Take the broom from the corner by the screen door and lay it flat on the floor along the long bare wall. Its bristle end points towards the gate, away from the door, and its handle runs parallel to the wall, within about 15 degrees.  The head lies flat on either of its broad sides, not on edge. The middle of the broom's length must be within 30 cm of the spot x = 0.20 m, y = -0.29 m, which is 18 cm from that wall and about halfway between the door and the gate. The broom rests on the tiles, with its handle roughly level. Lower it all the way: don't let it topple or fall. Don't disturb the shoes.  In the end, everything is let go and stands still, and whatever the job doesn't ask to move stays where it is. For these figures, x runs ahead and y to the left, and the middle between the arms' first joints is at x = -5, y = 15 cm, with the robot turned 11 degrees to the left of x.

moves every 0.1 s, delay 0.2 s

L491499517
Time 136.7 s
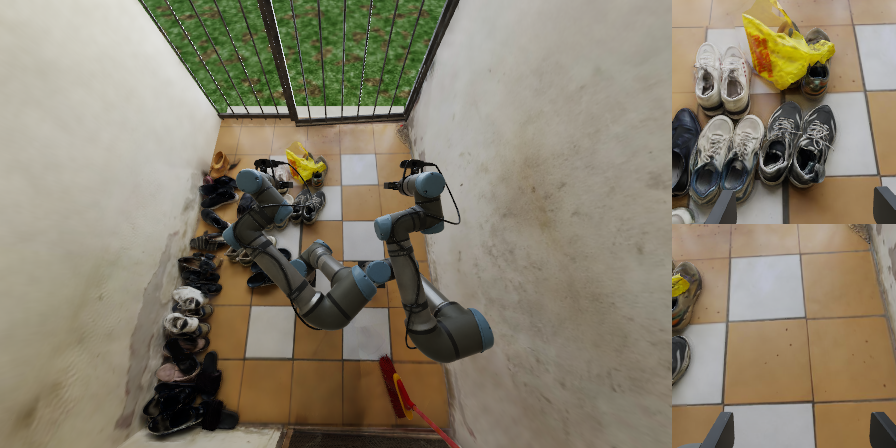C572 R568694356500587549600501497087 L431699360502589546600498500088

L476499549
L470500565
L481501544
L494500514
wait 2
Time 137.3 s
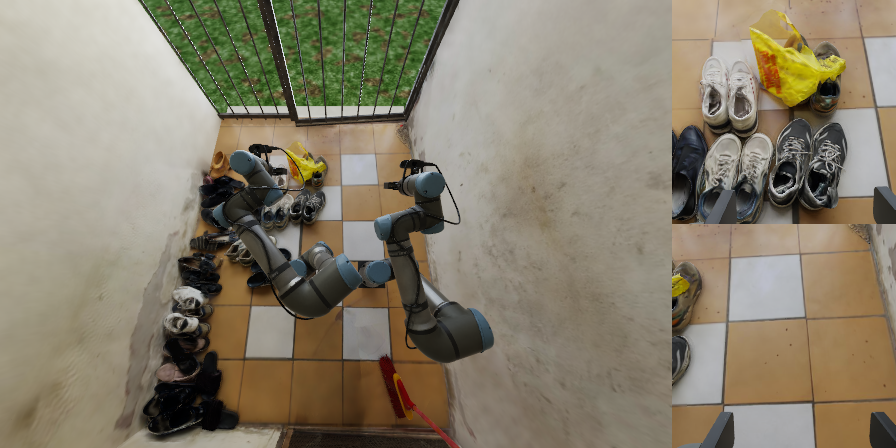C572 R568694356500587549600501497087 L423699377502589546600498500088

hold
R504498498501500499500
R516493493505501497500
R534486485510502493500
R553478474515503489500
R567471461518505484500
R578466446520507480500
R584464429521511476500
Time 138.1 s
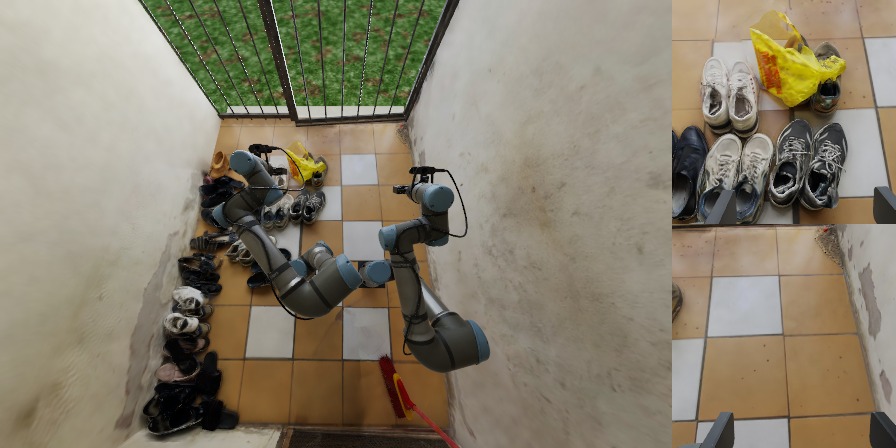C572 R581689350510580560600492494087 L423699377502589546600498500088

R586464411521514473500
R583465393520518470500
R575469377517522469500
R563476363514526469500
R547484353512530470500
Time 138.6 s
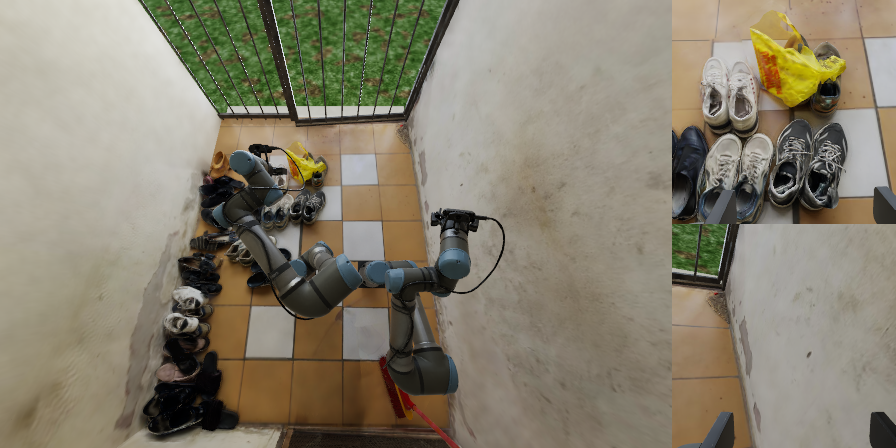C572 R618673313550546574586460468087 L423699377502589546600498500088

R530494349509532471500
R513503349507535475500
R498513356504535479500
R486520367504534483500
R477526383502531486500
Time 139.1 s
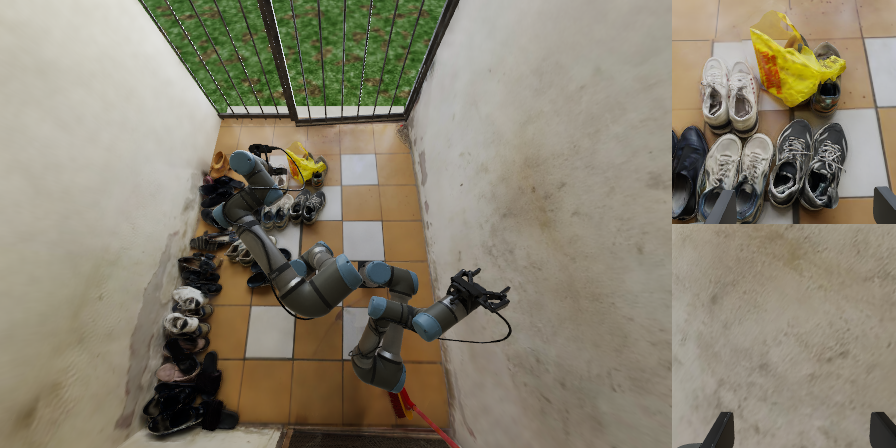C572 R634669247590504543536439430087 L423699377502589546600498500088

R473528401502528490500
R473526422502523493500
R477522443502517496500
R485514466501510498500
R493507485500505499500
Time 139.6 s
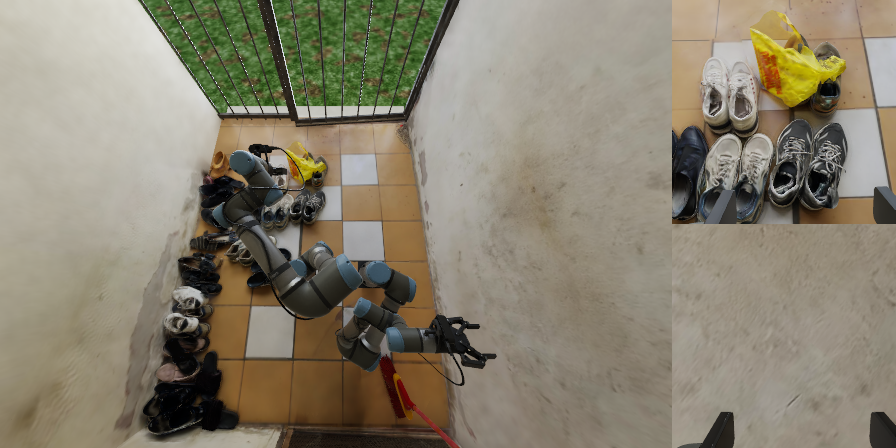C572 R625679204599487502493438421087 L423699377502589546600498500088

R498501496
hold
hold
hold
hold
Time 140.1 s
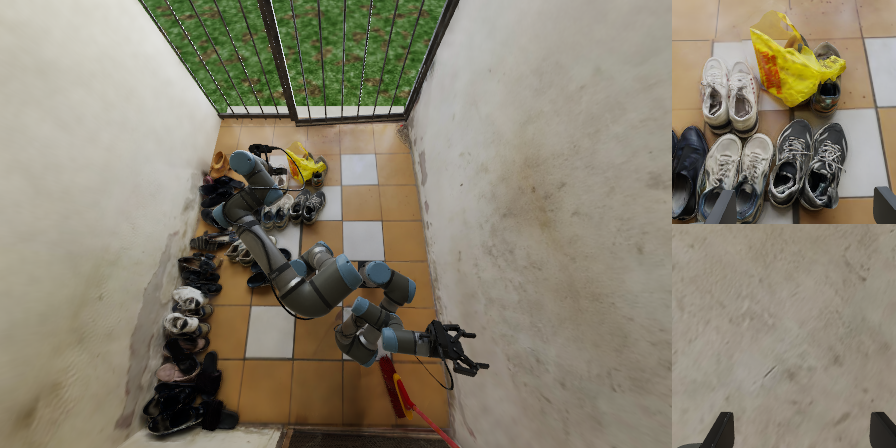C572 R621683195599484493485439422087 L423699377502589546600498500088

R498498493
R493491476502504499500
R485483450504508497500
R477478423507512497500
R470481400510514498500
R466492382513516501500
R465510371515517505500
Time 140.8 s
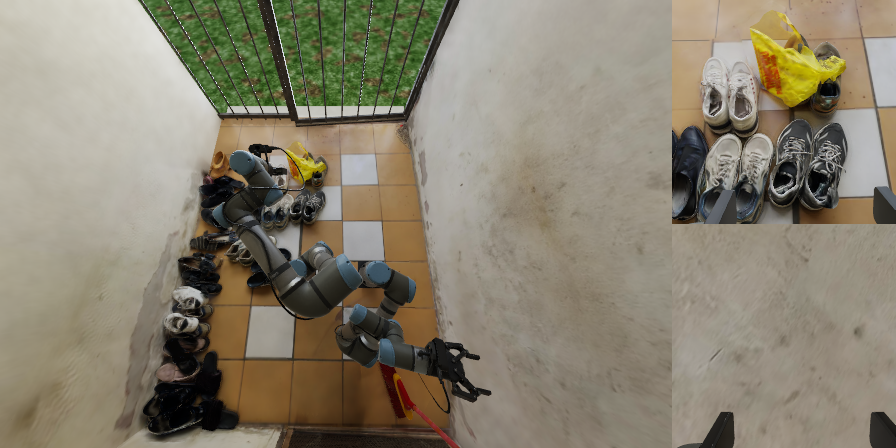C572 R615677175597482482475445421087 L423699377502589546600498500088

R467532368518516510500
R471555374520512515500
R477576388523507519500
R484593408523500522500
R490601433524494523500
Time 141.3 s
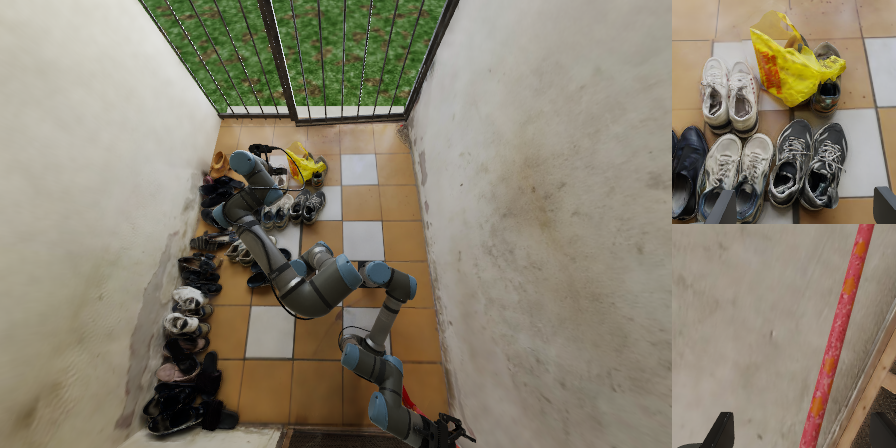C572 R600689118590503457461462416087 L423699377502589546600498500088

R495603457523488523500
R498596480522483521500
R500586498520480518500
R501570511517479514500
R501554516514481510500
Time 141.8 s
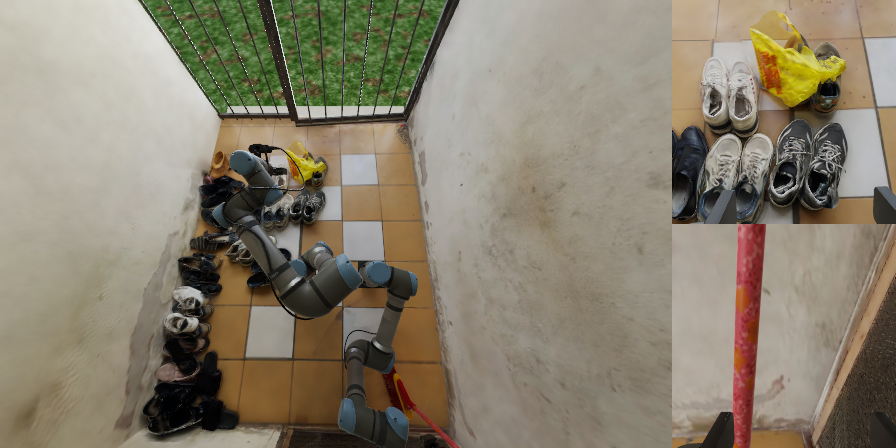C572 R595733094586547479484486402087 L423699377502589546600498500088

R501537516511485507500
R501522512507490504500
R501509506503495502500
R501501502
hold
